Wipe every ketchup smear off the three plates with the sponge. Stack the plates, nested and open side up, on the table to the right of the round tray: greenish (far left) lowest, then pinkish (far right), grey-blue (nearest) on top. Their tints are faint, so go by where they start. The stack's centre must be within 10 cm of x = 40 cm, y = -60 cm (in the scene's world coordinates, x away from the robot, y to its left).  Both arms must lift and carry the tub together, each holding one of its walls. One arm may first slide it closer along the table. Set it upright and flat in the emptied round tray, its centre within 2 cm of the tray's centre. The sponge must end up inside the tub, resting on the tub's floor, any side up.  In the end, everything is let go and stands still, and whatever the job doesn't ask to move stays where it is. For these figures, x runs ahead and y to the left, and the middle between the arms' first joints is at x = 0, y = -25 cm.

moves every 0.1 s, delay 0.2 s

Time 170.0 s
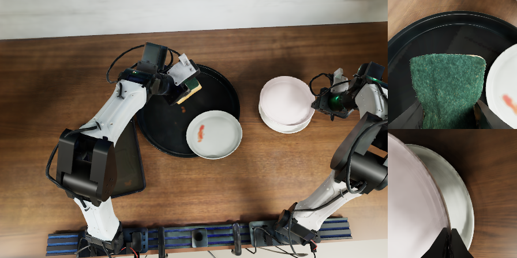C570 R603719349476591534593531482003 L498701355550578537557502418042

R499524490497499505498
R498527491497500505498
R498530491496500505498
R496530488494500506498
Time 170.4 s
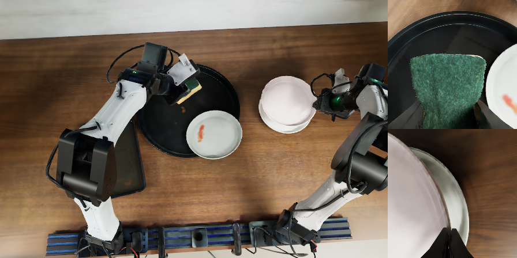C570 R604719350477590536594531483003 L498701355550578537557502418042

R496529487494500506498
R496526488494500506498
R496525488495500506498
R496525488495500505498
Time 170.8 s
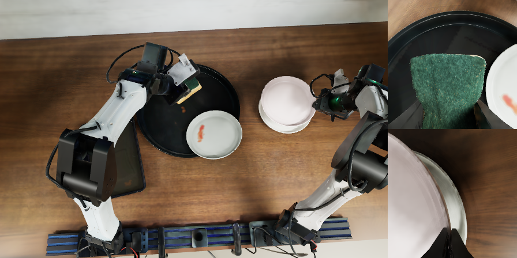C570 R604720350476591535594531483003 L498701355550578537557502418042

R496524488495500505498
R497520489496500505498
R499511494498500503498
R500503498
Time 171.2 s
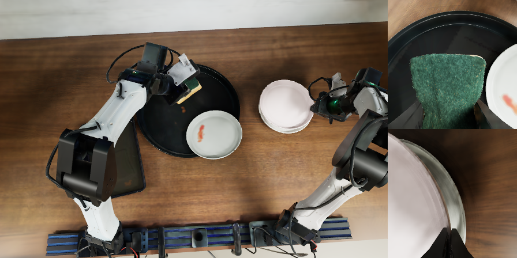C570 R603726348473591531592534482003 L498701355550578537557502418042

hold
hold
hold
hold
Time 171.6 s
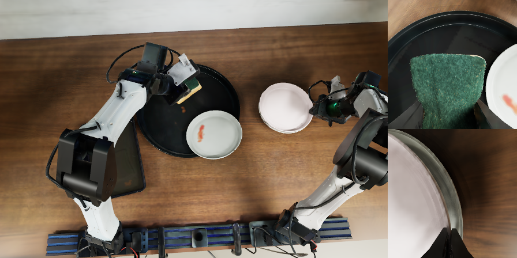C570 R603726347472591531592535482003 L498701355550578537557502418042

R500500499500500500520 L500500498
R500500500500500500520 L500500496499498500490
R500500500500500500513 L500501493497496500490
L499499493497495500490
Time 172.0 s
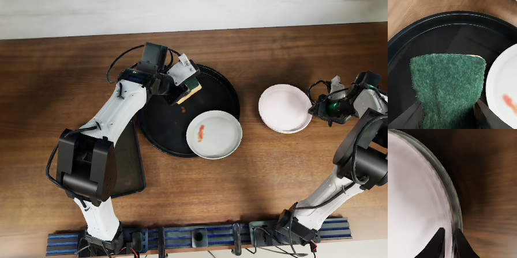C570 R603726347471591531592535482021 L498702355550579536557501418042

R504490498 L499498491497493500490
R507480497 L500499488496493501490
R497469496499499498517 L502500487495492501490
R488459501502498496517 L502500487495492501490
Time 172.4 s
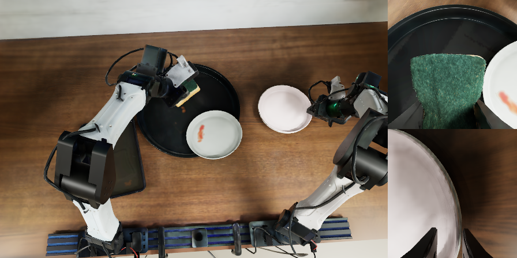C570 R603726345470591529591536481022 L497702352548580536562498422041

R489459506505498495508 L501500491496493501490
R482458506505497494500 L501501491496493501490
R473463502502497495500 L501501490496493501490
R475469500500498496500 L501501490497494501490
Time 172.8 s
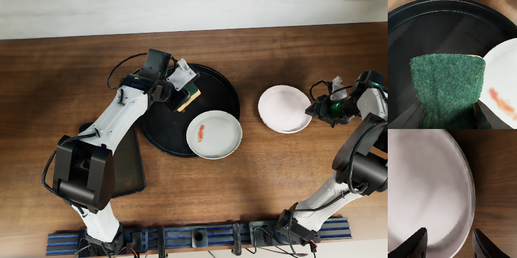C570 R600719343470591529592536483038 L498702349545582535568495427041

R475474498500498496500 L501500489496493501490
R475479495499498496500 L500500489496492501490
R471481493498497496500 L501501487495492501490
R468482492497496496500 L501501486495491501490
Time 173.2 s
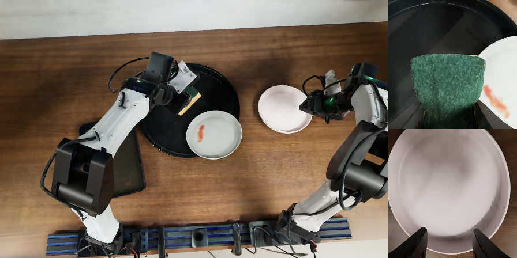C570 R591712343470591527593535487038 L498703346542584534572492431041

R468486491497496495500 L501501486495491501490
R468489490497496495500 L500501486495490501490
R468491490497496495500 L500502487494490501490
R469492490497496495500 L500502487494490502490
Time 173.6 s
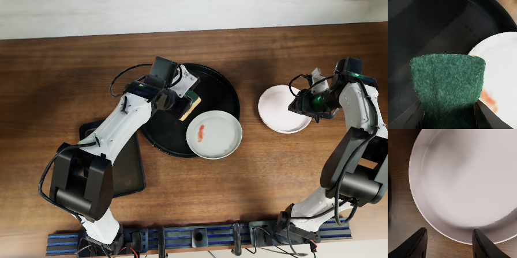C570 R580710340469593521594533493038 L498703341539586533578489438041

R469492490497496495500 L500502487494490502490
R469493489496496495500 L500502487495490502490
R469492489497495495500 L500502487495490501490
R470493489497495495500 L499502486495490501490
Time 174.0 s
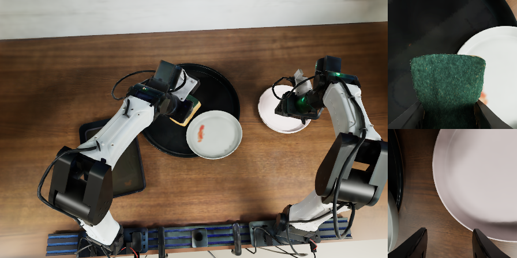C570 R570709338470594515595530499038 L499704337535589530583485446041

R470492489497496495500 L499502486495490501490
R470492490497496495500 L500502487495490502490
R470492490498496495500 L500502487495491502490
R471492491498496495500 L500502488495491502490
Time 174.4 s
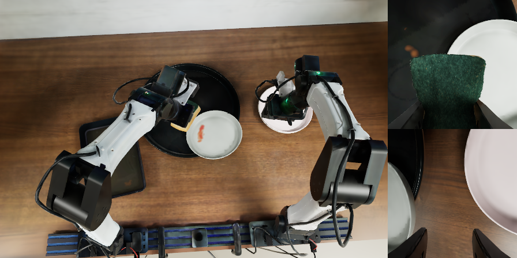C570 R559710335471595509596528505038 L499704333532591527588482455041

R481491493499498495500 L499501492497493502490
R484492495500499495500 L499501494498494501490
R485493498501499496500 L499501494498495501490
R483494497501498496500 L499501493498496502490
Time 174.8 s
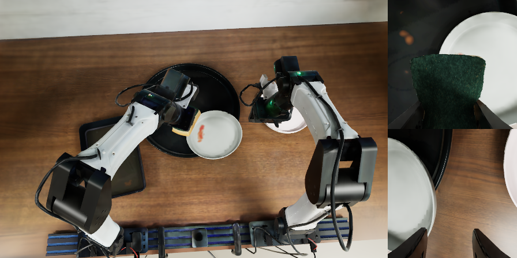C570 R551710332473596504596527509038 L500705330530592525591481462041

R488494497500499496500 L500501495499497502490
R492497499501500496500 L500501496
R495499500501501497500 L499500497500498501490
R495502500501500497500 L499500496
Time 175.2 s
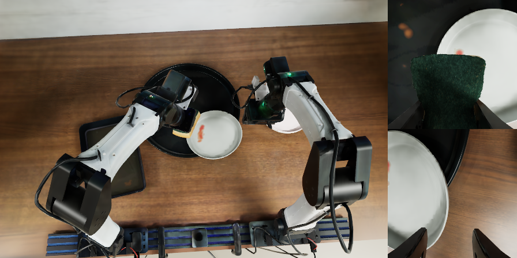C570 R547710331474597502596525512038 L500705328528593524592481466041

R495504500501500497500 L499500497500498501490
R494506498500500497500 L500501497
R495508498499500497500 L500501497499498502490
R496506498499501497500 L500501497
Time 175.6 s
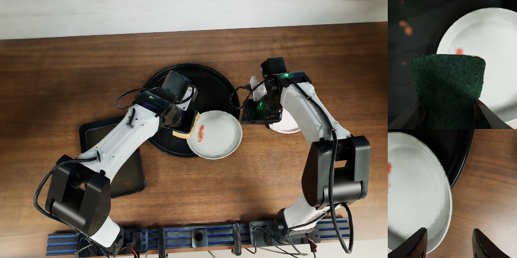C570 R545711331474597503596525513038 L500705328528593524592480468041

R498505498499501497500
R498504498499501497500
R499503499500500497500
R499502499500500497500
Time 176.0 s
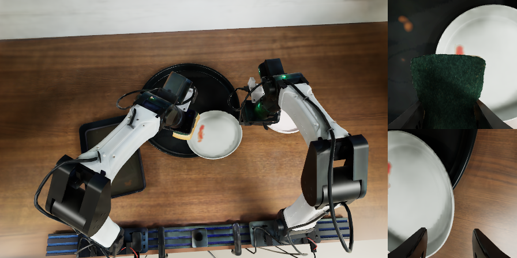C570 R545712331474597503596525513038 L500705327527593523593481469041

R499502499499500497500
R499502499
hold
hold
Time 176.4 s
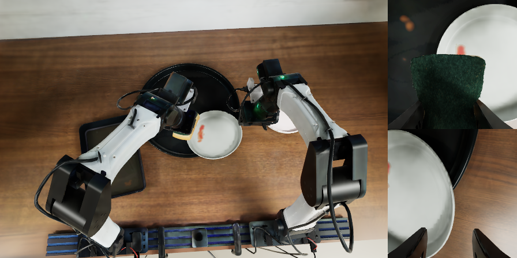C570 R544713330476597502596524513038 L499706327526594523593482469041

hold
hold
hold
R498508500 L507501501
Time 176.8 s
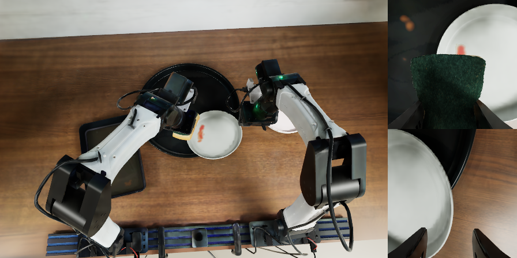C570 R544713330477597502597523512038 L499706327526594523593482469041

R496516500501500499500 L513504502
R495522499 L518507504
R495523496 L520509508
R497521498 L520513509
R497520499 L519515508
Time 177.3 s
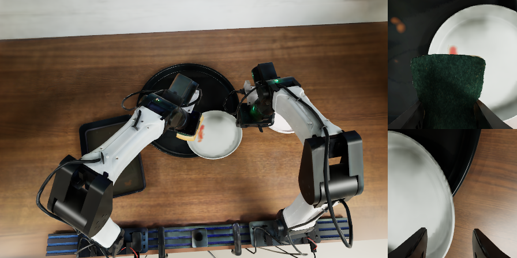C570 R542718331477597503597522513038 L504705327527593524593481467041

R498516498 L519514508500499500490
R498512497 L519514508
R499506498 L519514508
R500504499 L519515508
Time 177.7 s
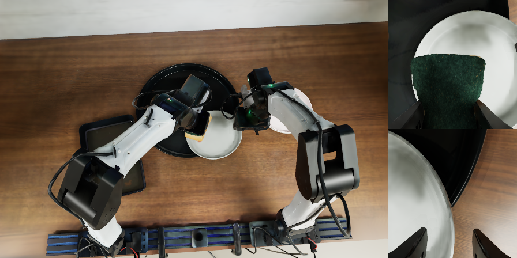C570 R541723331477597503597522513038 L510708328527593524593481467041

R500503499500500500476 L518517507
R500503499500500500476 L517519506
R500503499500500500489 L514521505
R501503499 L511523504499498500490
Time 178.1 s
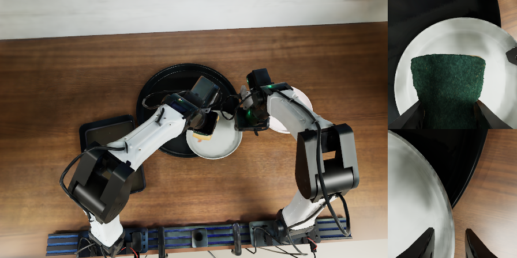C570 R541724331477597503597522513015 L516711329528593524592481467041

R500502499499500500491 L507524503
R500501499499500500491 L503526500
R500500500500500500492 L499531496497499502490
L497537492496499503490
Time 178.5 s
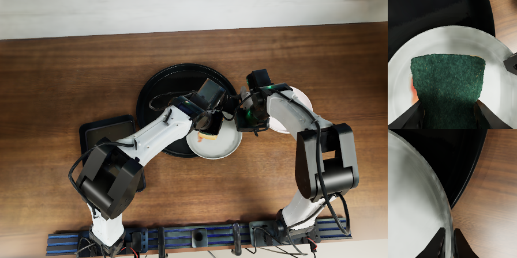C570 R541725330478597503597522512003 L520714331530591527592479467041

L496540491496499504490
L496539491496499504490
L496539492496499504490
L497539492496499504490
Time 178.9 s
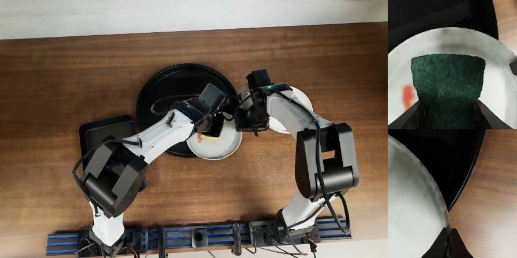C570 R541725330478597503597522512003 L521719330530591527592479467041

L490536499496500504490
L483533505496500504490
L475528502496500503490
L468526497496500503490
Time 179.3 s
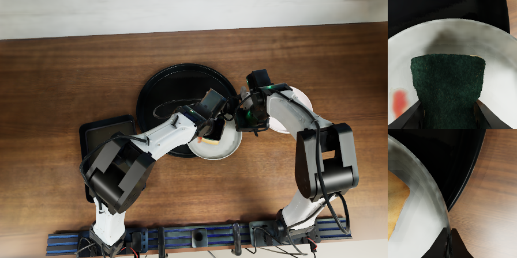C570 R541725330478597503597522512003 L522725330530591527592480467041

L473524482495501504490
L481520469494501505490
L489518466494501504490
L495516468494500504490
